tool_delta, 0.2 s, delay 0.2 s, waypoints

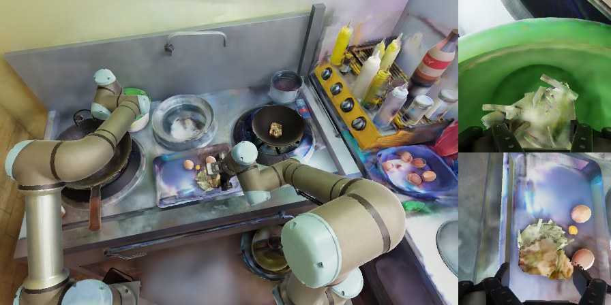R -66 973 549, -34 90 26, -20 -34 92, 77. L -527 1026 934, -2 98 20, -100 0 -8, 61. Camera 1085, -2 83 56, 100 2 0

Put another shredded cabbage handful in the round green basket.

R499501517501500500499 L500500501500500500517
